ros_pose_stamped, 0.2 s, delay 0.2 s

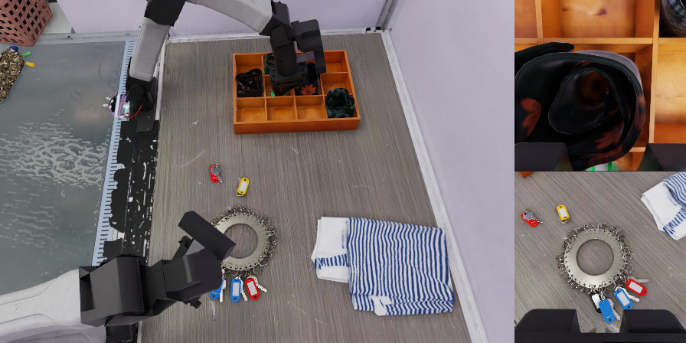R 191 -231 139, 37 42 -83, 75 -67 -1, 10. L 395 302 23, 22 -2 -98, -5 -100 1, 19. Camera 291 -361 832, 3 45 -89, 100 -7 0
right_pose: {position: {x: 0.1910, y: -0.2305, z: 0.1388}, orientation: {x: -0.873, y: -0.389, z: -0.266, w: 0.122}}
right_gripper: {position: 0.0102}
left_pose: {position: {x: 0.3951, y: 0.3024, z: 0.0227}, orientation: {x: 0.994, y: -0.022, z: 0.111, w: 0.005}}
left_gripper: {position: 0.0194}

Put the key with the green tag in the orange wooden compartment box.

right_pose: {position: {x: 0.1909, y: -0.2306, z: 0.1390}, orientation: {x: -0.873, y: -0.389, z: -0.266, w: 0.122}}
right_gripper: {position: 0.0116}
left_pose: {position: {x: 0.3933, y: 0.3033, z: 0.0270}, orientation: {x: 0.994, y: -0.022, z: 0.107, w: 0.005}}
left_gripper: {position: 0.0345}
